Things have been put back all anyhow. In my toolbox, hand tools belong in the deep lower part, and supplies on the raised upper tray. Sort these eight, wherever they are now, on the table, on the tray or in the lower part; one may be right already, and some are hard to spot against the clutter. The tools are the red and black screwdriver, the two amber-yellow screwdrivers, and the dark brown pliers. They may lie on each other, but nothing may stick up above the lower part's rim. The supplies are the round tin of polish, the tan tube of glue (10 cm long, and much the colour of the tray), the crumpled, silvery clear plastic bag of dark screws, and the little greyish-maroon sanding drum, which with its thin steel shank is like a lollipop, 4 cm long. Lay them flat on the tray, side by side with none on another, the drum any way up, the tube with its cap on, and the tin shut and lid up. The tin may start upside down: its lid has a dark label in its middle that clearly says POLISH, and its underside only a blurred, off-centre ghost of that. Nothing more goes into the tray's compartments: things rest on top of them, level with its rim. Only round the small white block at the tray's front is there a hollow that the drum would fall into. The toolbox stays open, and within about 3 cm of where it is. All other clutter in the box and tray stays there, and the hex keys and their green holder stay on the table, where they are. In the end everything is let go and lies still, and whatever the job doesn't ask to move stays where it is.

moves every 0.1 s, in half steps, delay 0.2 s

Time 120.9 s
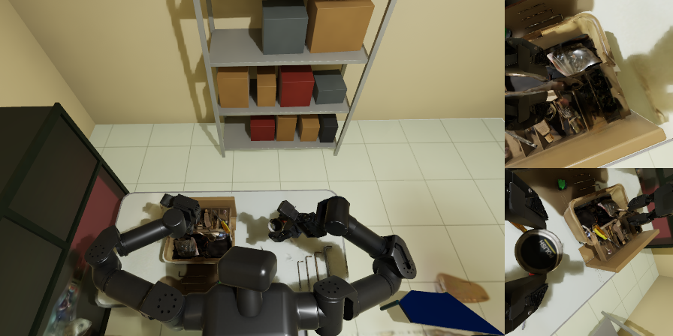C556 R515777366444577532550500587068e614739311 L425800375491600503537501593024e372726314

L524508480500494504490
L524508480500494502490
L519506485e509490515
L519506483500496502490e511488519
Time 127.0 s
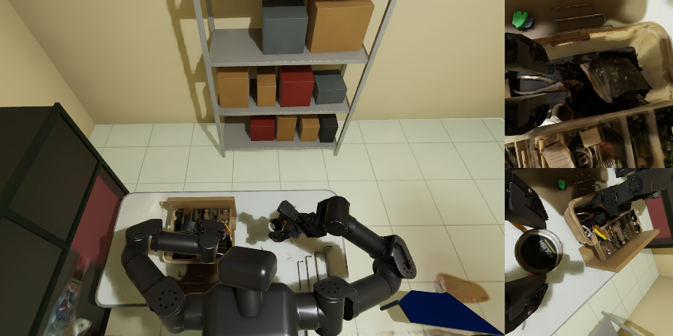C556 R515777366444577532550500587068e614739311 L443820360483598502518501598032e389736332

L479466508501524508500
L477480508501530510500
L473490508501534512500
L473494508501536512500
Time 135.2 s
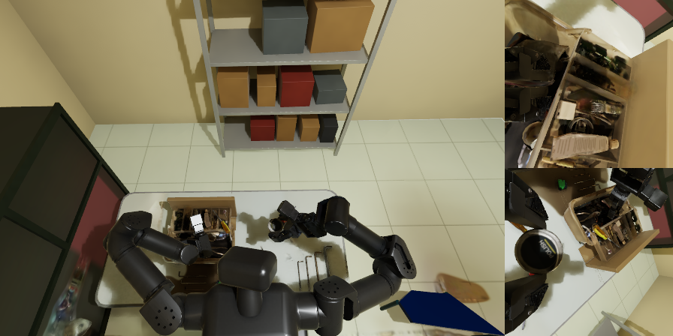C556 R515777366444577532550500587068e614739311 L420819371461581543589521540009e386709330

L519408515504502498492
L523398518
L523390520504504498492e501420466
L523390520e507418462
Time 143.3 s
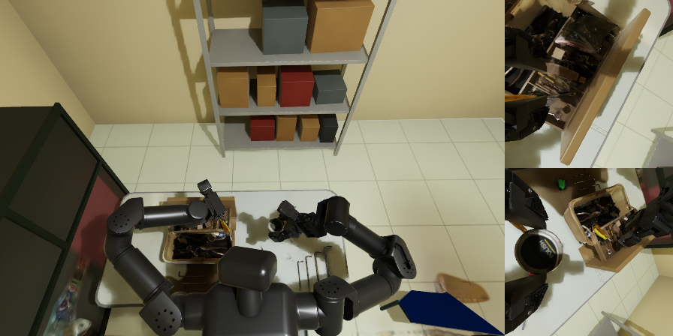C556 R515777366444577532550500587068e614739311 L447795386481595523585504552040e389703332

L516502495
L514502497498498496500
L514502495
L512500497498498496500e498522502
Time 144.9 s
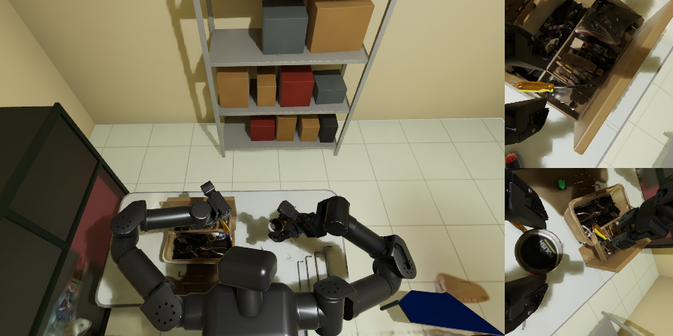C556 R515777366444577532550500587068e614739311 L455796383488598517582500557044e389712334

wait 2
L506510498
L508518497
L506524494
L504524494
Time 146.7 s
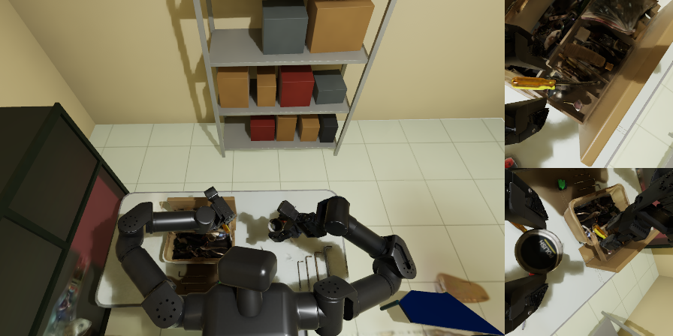C556 R515777366444577532550500587068e614739311 L458806382489598517582499557044e391718336

L500510500
L500510500
L498512500
L498512500
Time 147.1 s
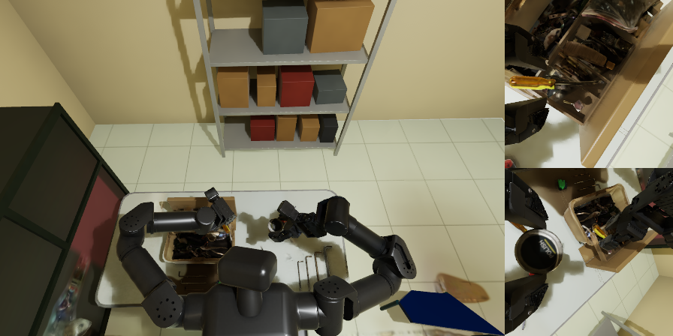C556 R515777366444577532550500587068e614739311 L458808382489598517582499557044e391719336

L498510500
L500508500e500514500
L500506500500498502460e500514500
L500504498500498500460
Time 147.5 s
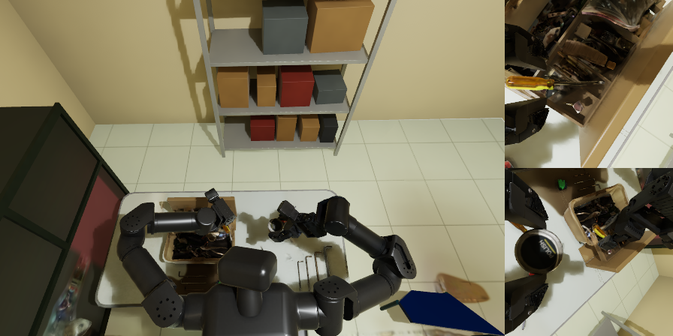C556 R515777366444577532550500587068e614739311 L458810382489598517582499557044e391720336

L500500500500500500464
L498502498500500500482
L498502496500500500482
L498504496498500500482
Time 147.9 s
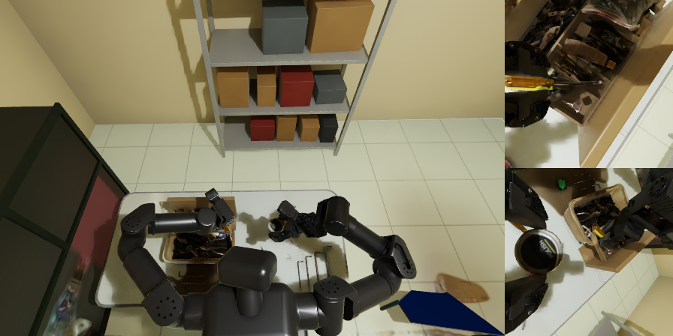C556 R515777366444577532550500587068e614739311 L458810382488598517581499558019e392722336

hold
hold
hold
hold
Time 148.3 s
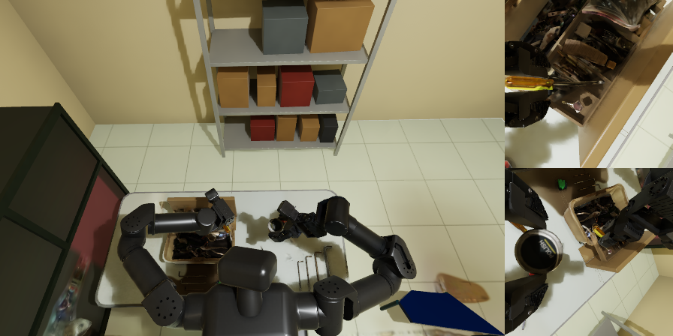C556 R515777366444577532550500587068e614739311 L458810382489598517581499558019e391721336

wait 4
L498478498
L498456498500496500490
L500426504502490500490
L500410504502486500490
L490422499504484498490
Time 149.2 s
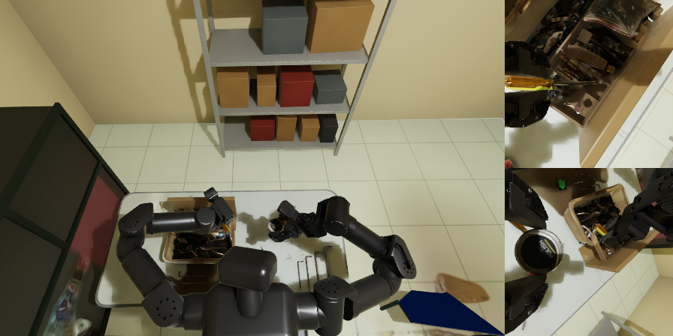C556 R515777366444577532550500587068e614739311 L457803381487598515579501561019e390719336

L479442492504480498490
L473474488502482500490
L477492490502488500490
L475502488500490500490
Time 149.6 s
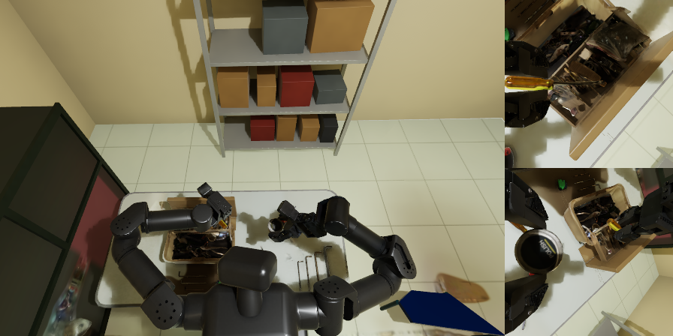C556 R515777366444577532550500587068e614739311 L454792379485598515571500571019e388715334

L475504486500488500490
L484502493500492500490
L485504491500494500490
L479508488502492500490
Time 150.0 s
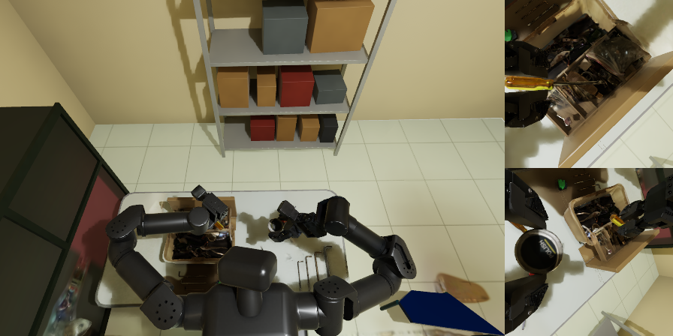C556 R515777366444577532550500587068e614739311 L450792377485598513566500575019e385715331

L475510486500490500490
L475510486500490500490
L481508491500492500490e491492489
L481510489500492500490e491492489
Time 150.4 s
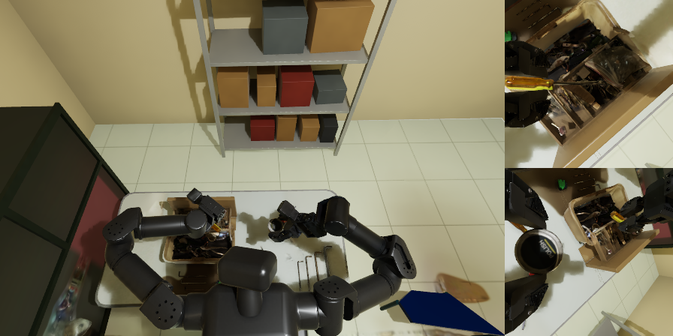C556 R515777366444577532550500587068e614739311 L445794375484598513560500580019e383716329

L477506488502492500490
L475508488502490500490
L477508488500490500490
L483506491500492500490
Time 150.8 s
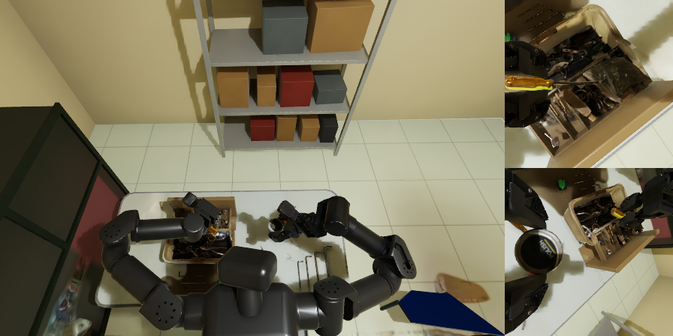C556 R515777366444577532550500587068e614739311 L440796372483598511555500583019e381716327

L481508489500492500490
L477510488502492500490
L475510486502490500490
L475510486500490500490
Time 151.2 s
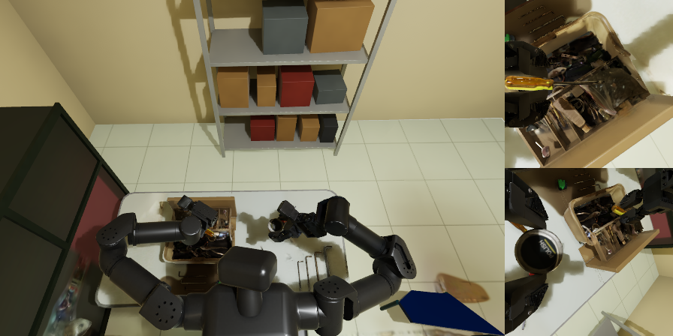C556 R515777366444577532550500587068e614739311 L436798370482598510550500586019e378717324

L481508491500492500490
L481508491500492500490
L479508488500490500490
L477510486500490500490
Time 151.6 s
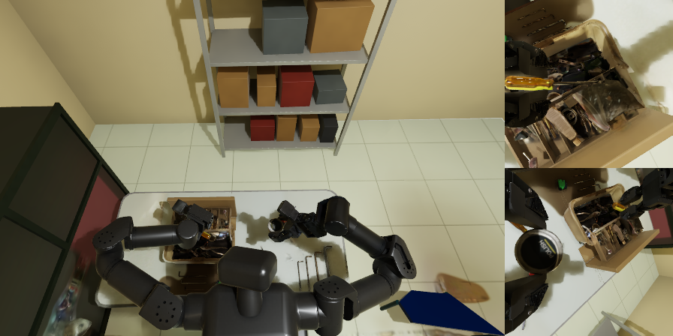C556 R515777366444577532550500587068e614739311 L432799367481598509545500590019e376718321

L477510486502490500490
L481508489502492500490
L481510489500492500490
L479512488500490498490
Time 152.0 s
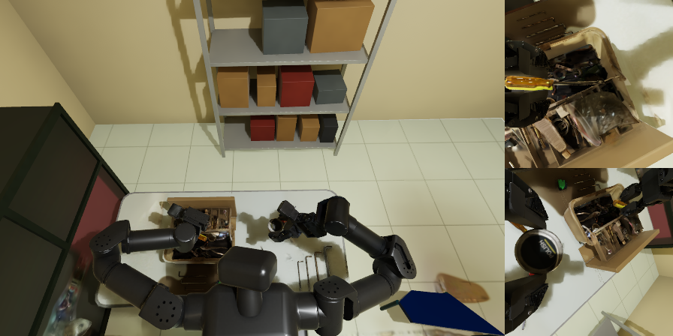C556 R515777366444577532550500587068e614739311 L427801364481598508538500592019e374719318

L477512488500490500490
L477512486500490500490e493496487
L485508491500492500490
L486512493500492500490
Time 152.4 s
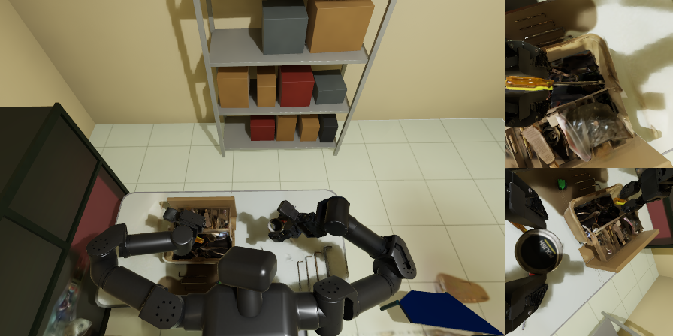C556 R515777366444577532550500587068e614739311 L423804362481598506532500595019e372720315

L488518497502490500490
L485526491500488500490
L487522491500490500490
L492524495500492500490
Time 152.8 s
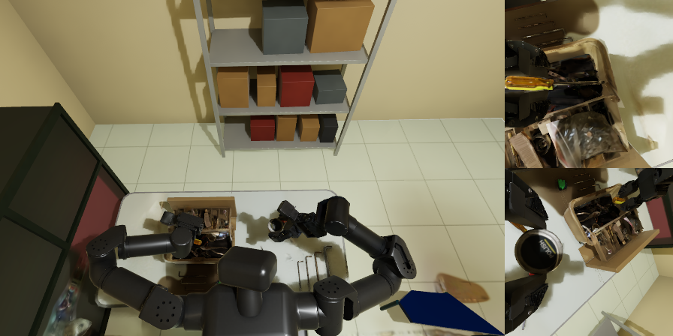C556 R515777366444577532550500587068e614739311 L420807361480598506525500597019e372720315

L496528498500492500490
L498528500500494500490
L500528500500494500490
L500520502
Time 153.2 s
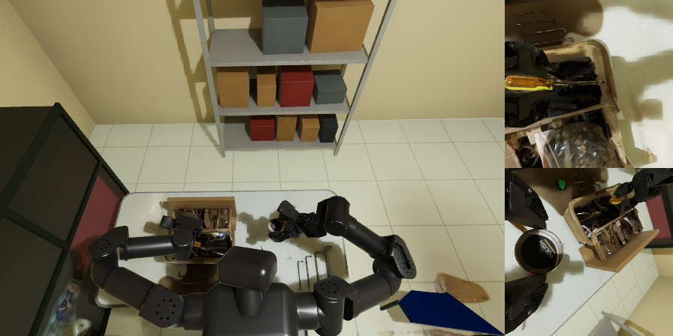C556 R515777366444577532550500587068e614739311 L419813360480598504520500598019e372723315

L502520502e502524500
L502524504e502528498
L500530498500498500490
L500526500
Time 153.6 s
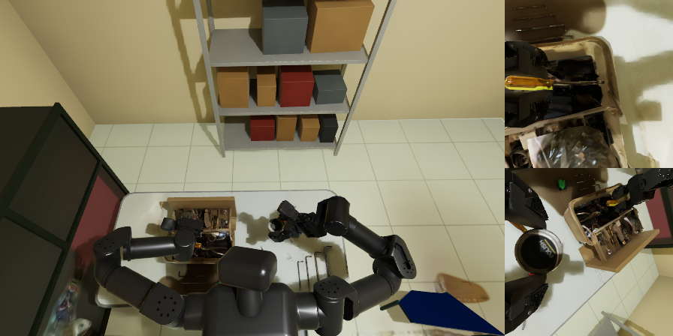C556 R515777366444577532550500587068e614739311 L419818360480598504518500598019e373726316

L502522502
L502512502
L502510502
L502512504
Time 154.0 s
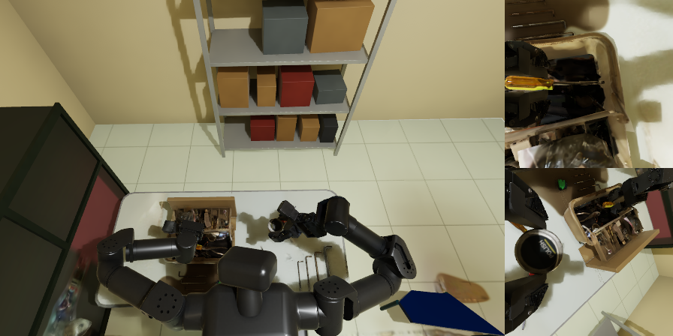C556 R515777366444577532550500587068e614739311 L419822359479598503517501599019e374730316

L502516502e500522494
L500516502e500522494
L500516502
L500512502
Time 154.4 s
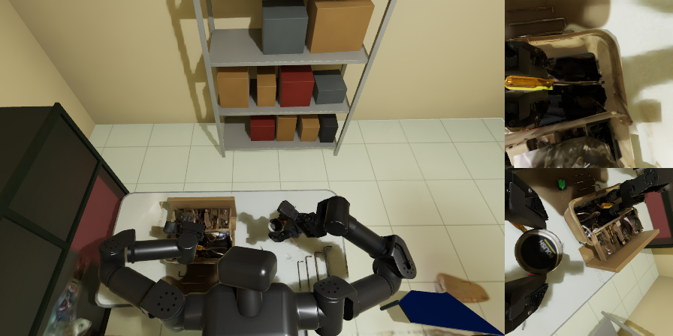C556 R515777366444577532550500587068e614739311 L419825360479598503517500598019e374732316

L502508504
L502508502
L502508504
L504504502
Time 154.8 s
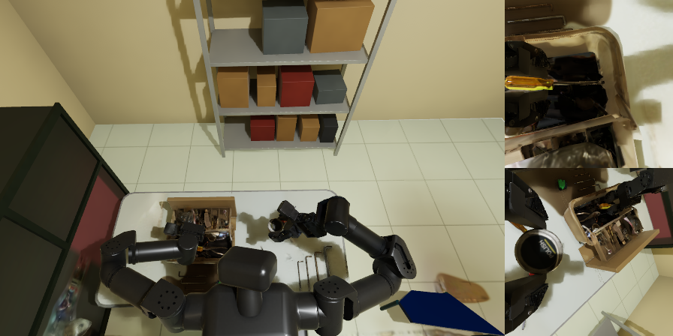C556 R515777366444577532550500587068e614739311 L419828360479598503517500599019e374734316

L504504504
L502506504
L500508502
L502508502e500514494
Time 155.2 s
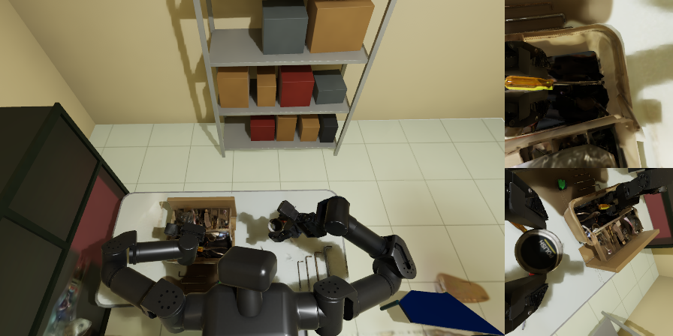C556 R515777366444577532550500587068e614739311 L419829360479598503517500599019e375735316

L504508504e500516496
L502510502
L502510502
L502508504
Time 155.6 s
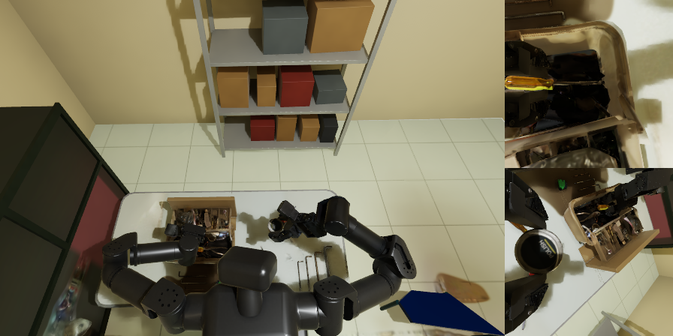C556 R515777366444577532550500587068e614739311 L419831359479598503517500599019e375737316

L502502504502500498514
L502500502500498498513
L502498502500500500512
L502498504502500500506
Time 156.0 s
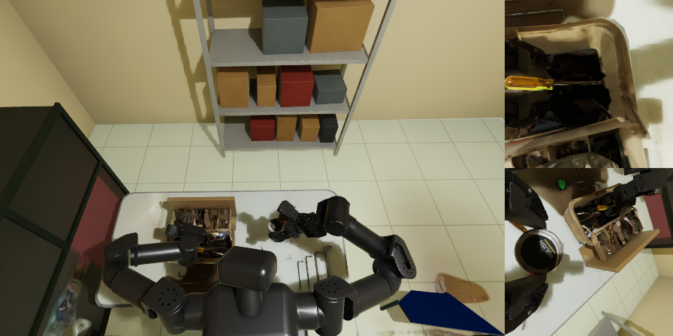C556 R515777366444577532550500587068e614739311 L419832359480598503516500599026e375737315

hold
hold
hold
hold
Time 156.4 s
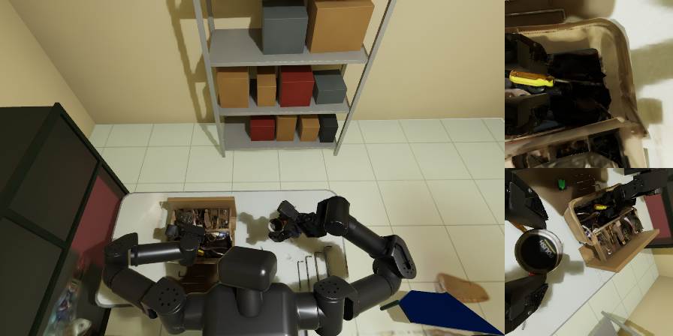C556 R515777366444577532550500587068e614739311 L419832360480598504516499599031e375737315

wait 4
L500480500
L500460500
L498436502
L498422500
L494412504
L488408505
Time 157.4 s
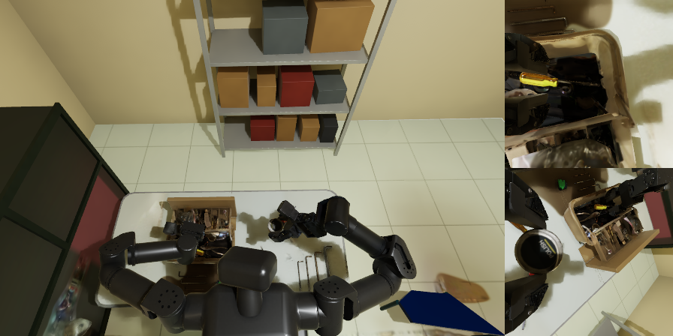C556 R515777366444577532550500587068e614739311 L419821359480598503516500599031e373732314

L471412506e476442470
L457418507e473444454
L433424507
L419432506
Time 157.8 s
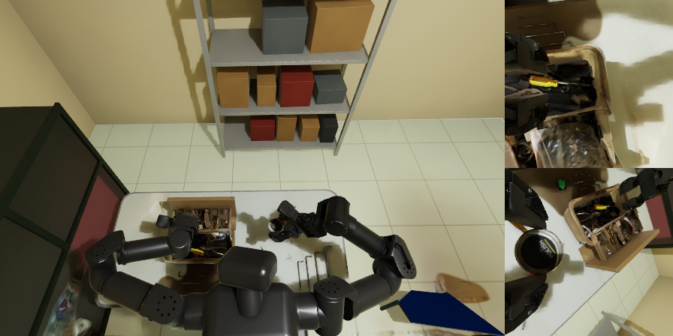C556 R515777366444577532550500587068e614739311 L414804360480598503517500599031e368724307

L413442506
L413444508
L439464506
L460476503e494488469
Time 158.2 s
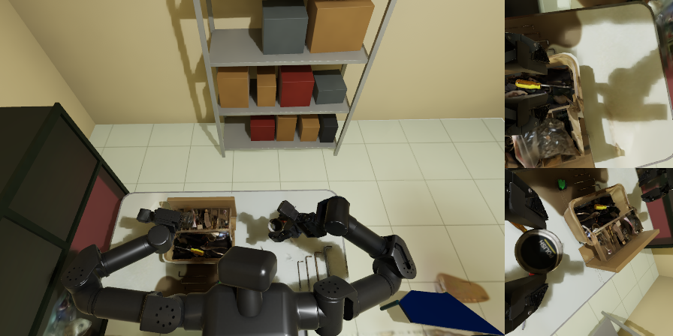C556 R515777366444577532550500587068e614739311 L399792361480598504517500599031e363719293

L470482502
L476486504
L480490503
L484492501
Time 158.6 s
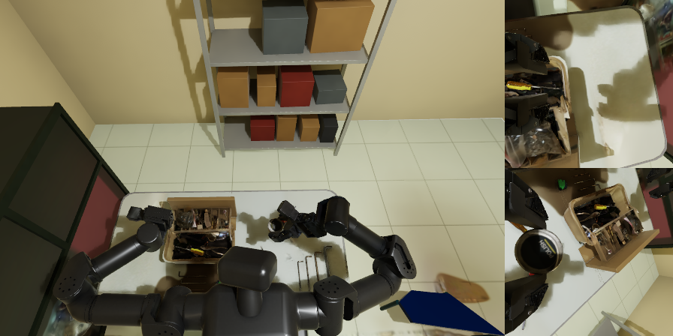C556 R515777366444577532550500587068e614739311 L393789361480598504517500599031e362717288

L486494499
L488496499
L490498499498500502500
L492498497
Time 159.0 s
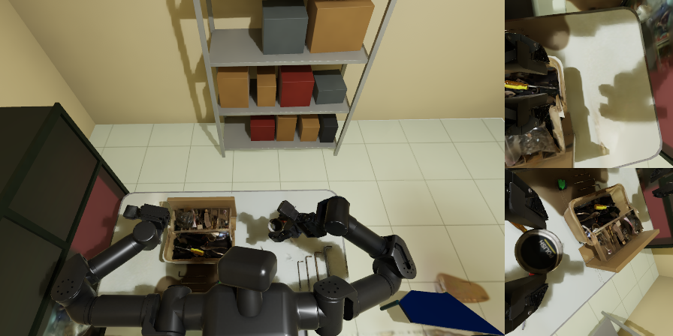C556 R515777366444577532550500587068e614739311 L391788362479598504516500599031e362716287

L496500498
hold
hold
R488504503500496500490
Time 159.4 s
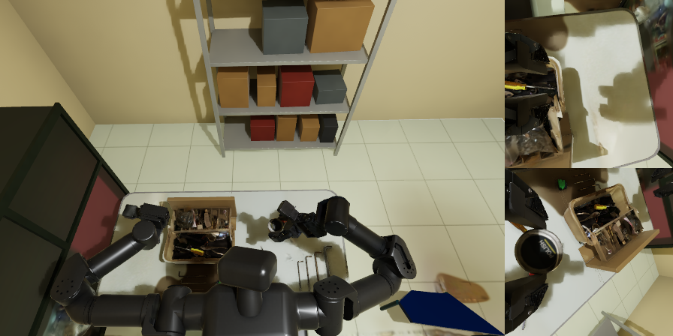C556 R515777366444577532550500587068e613740312 L390788362479598503516500599031e362716287

R473510508500494500490
R457514509500490500490
R451516514500488500490e471502542
R445518514498486500490e469496544
R445518516500486498490
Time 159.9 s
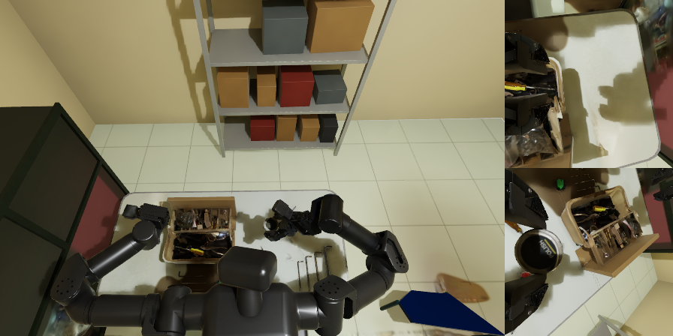C556 R508780368442576528544500590068e608742318 L390788361479598503516501599031e362716287

R441518512500486500490
R441520514498486500490
R443520514498486500490e463492539
R443520514498486500490e465486538
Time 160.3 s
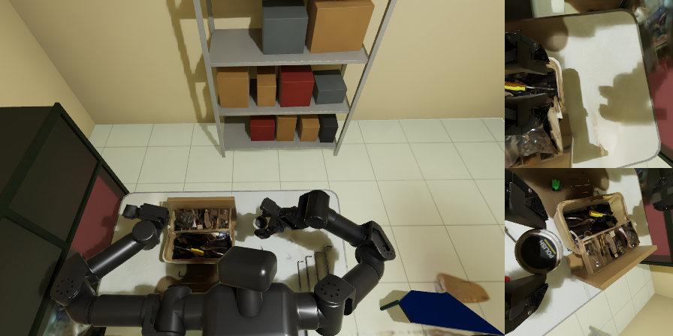C556 R496784371440576523535500594068e600743327 L390788361479598503516501599031e362716287

R445520516500486498490
R443520514500486500490
R441520514500486500490
R443520514498486500490
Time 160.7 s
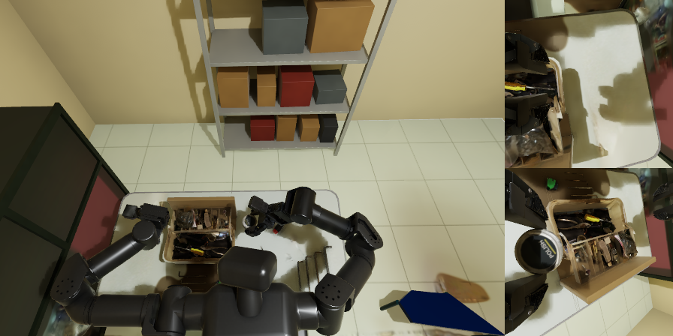C556 R484787375438576516525500597068e592743334 L390788361479598503516501599031e362716287

R443518514498486500490
R445520518500486500490
R443520516500486500490
R445522516498486498490
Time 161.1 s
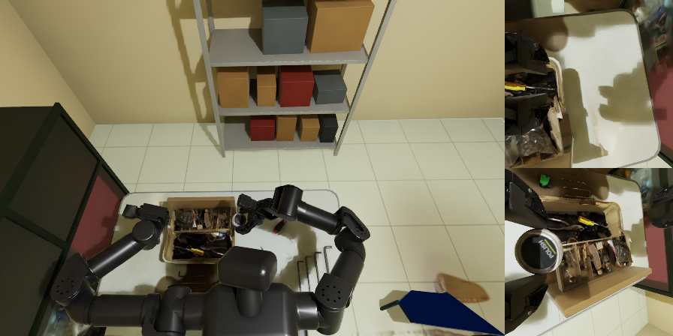C556 R472791378436576510515500599068e582742340 L390788361479598503516501599031e362716287

R445520518498486498490
R444520520500486500490
R445522518500488500490
R447524516500488498490
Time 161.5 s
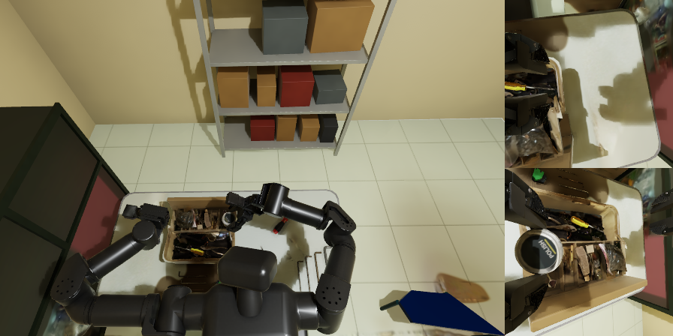C556 R460795381435576502504500600068e572741345 L390788361479598503516501599031e362716287

R455528515500486500490
R467532514500488500490
R485526509
R492524503500496498490
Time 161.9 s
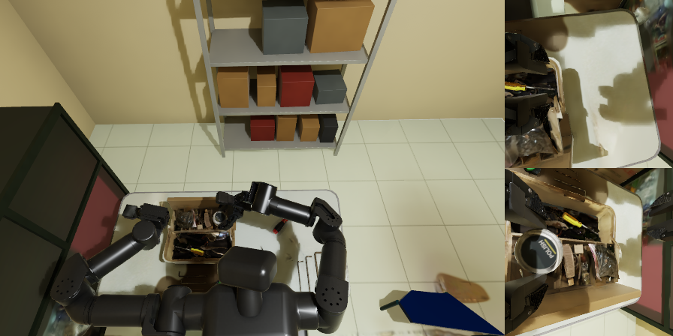C556 R450800384436576496494500600068e563740347 L390788361479598503516501599031e362716287

R496526504
R496528500498496500490
R496524500
R498516500
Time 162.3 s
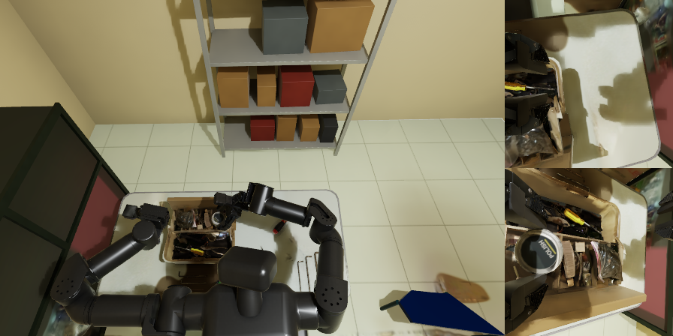C556 R449805384436577495492500600068e560741347 L390788361479598503516501599031e362716287

R500512498
R500512498
R500514498
R500514498
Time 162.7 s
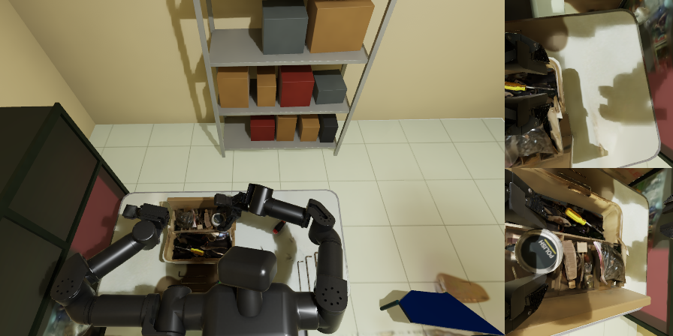C556 R448807384436577494491500600068e559742347 L390788361479598503516501599031e362716287

R500512500
R500512500
R500510500
R498506498500498500514
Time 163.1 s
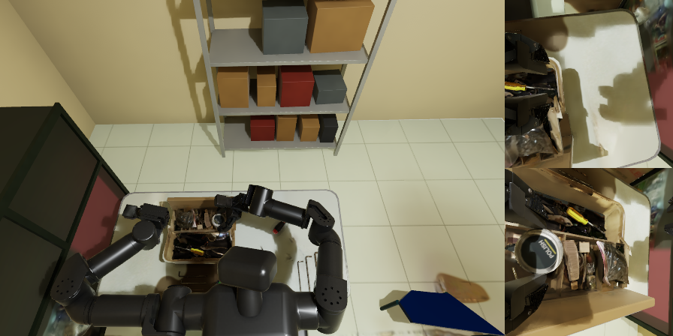C556 R449809385436577494491500600068e559743347 L390788361479598503516501599031e362716287

R498502498500498500513
R500502498500498500511
R502502500500500500506
hold
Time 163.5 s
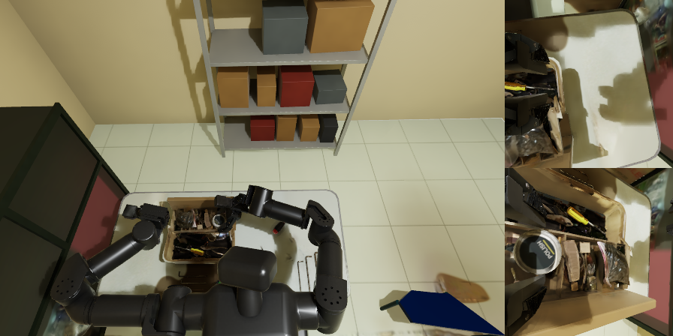C556 R448810384436576494490500600079e559744347 L390788361479598503516501599031e362716287

hold
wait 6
R500480498500502500500
R502458498500504500500
R508450495502510500500
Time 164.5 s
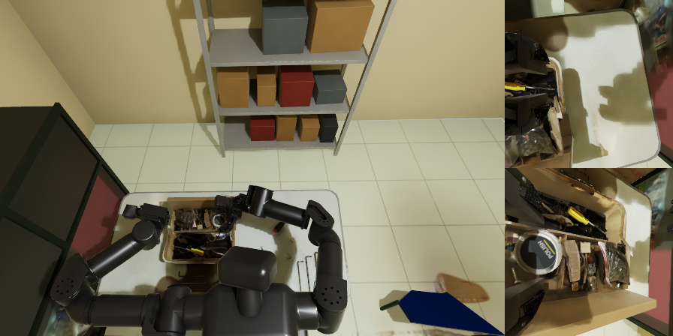C556 R449810384436577494491501600081e560743347 L390788361479598503516501599031e362716287

R517454491502518500500
R532478476500522498500
R538498469498524500500
R545514461498526500493
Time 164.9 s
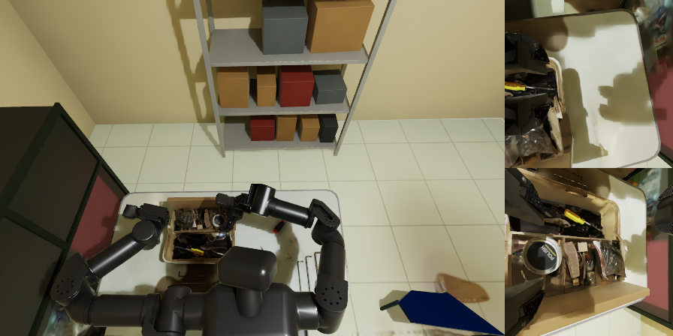C556 R453802382437577502504500600081e564744345 L390788361479598503516501599031e362716287

R547518461498528500493
R545520459498528500491
R547520461498528500493
R547520461498526500493
